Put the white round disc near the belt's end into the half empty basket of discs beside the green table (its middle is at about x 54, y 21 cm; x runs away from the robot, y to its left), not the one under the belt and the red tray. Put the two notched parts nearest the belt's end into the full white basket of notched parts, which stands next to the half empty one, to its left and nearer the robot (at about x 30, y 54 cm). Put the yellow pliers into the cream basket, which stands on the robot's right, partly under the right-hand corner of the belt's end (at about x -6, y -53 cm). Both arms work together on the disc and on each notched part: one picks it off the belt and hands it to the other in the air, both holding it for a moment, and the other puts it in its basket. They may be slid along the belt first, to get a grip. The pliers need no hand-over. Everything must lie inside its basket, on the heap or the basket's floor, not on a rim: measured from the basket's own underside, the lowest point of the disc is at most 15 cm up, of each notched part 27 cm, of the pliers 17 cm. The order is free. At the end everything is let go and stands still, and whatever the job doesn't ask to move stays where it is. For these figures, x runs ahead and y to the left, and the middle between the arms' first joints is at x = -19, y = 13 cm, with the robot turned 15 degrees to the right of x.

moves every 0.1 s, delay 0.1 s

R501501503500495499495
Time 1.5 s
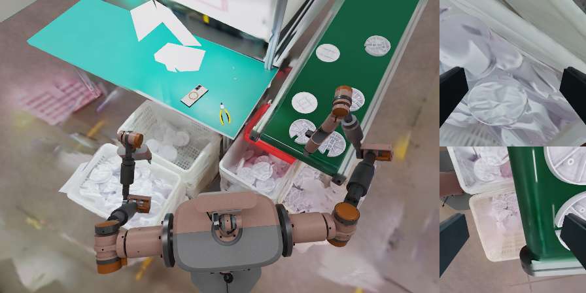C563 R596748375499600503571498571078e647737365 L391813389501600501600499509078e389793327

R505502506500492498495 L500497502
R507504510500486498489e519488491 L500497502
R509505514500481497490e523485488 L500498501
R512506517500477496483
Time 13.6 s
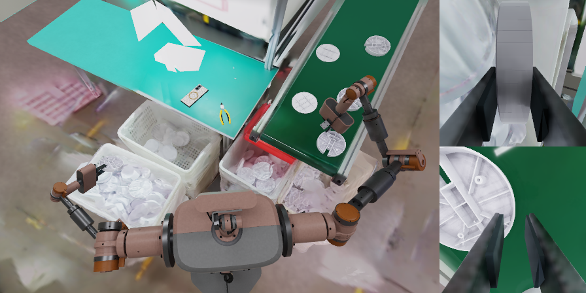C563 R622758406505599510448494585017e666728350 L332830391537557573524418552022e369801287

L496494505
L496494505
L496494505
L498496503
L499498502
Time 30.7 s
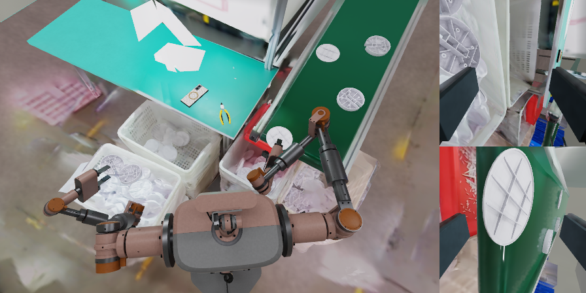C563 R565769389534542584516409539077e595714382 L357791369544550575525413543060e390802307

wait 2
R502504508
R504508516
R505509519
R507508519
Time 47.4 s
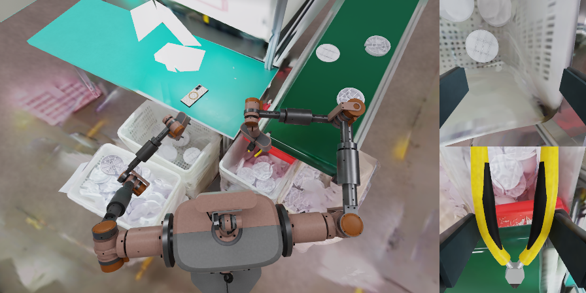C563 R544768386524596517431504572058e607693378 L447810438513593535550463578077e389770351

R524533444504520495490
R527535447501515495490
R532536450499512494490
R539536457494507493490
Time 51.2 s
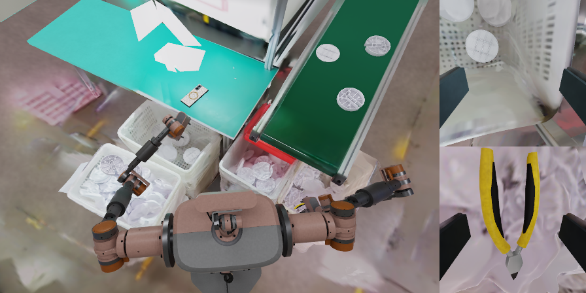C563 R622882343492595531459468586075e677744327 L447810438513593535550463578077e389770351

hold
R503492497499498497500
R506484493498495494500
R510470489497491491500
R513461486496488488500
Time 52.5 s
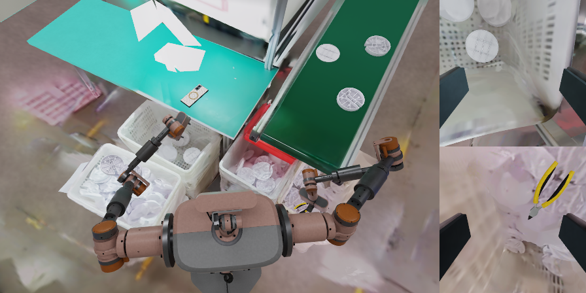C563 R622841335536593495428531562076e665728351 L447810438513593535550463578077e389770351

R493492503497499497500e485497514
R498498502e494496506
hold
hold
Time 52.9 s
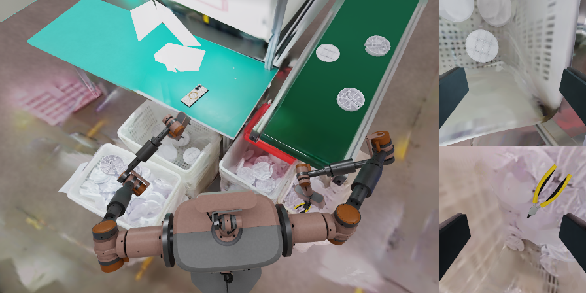C563 R620838337540591491428537559076e659728357 L447810438513593535550463578077e389770351

hold
hold
hold
hold
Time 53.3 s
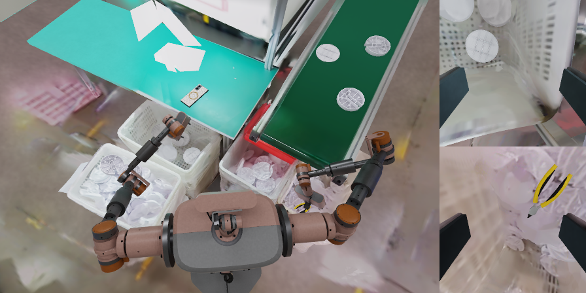C563 R620838337540591491428537559076e659728357 L447810438513593535550463578077e389770351

hold
hold
hold
hold
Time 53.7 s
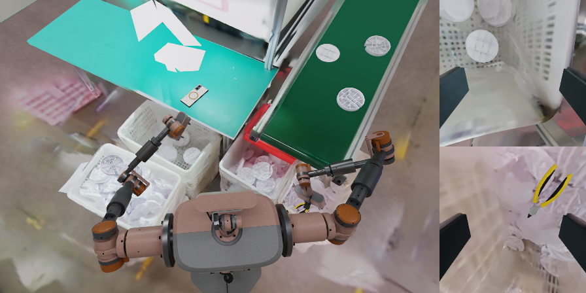C563 R620838337540591491428537559076e659728357 L447810438513593535550463578077e389770351

hold
hold
hold
hold
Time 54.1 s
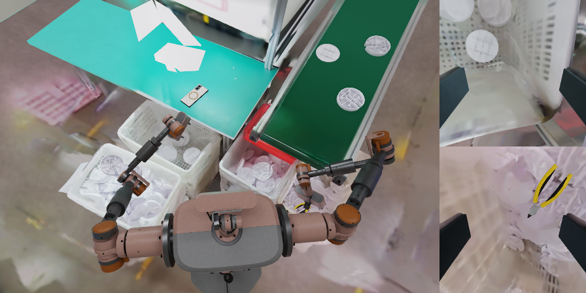C563 R620838337540591491428537559076e659728357 L447810438513593535550463578077e389770351

done
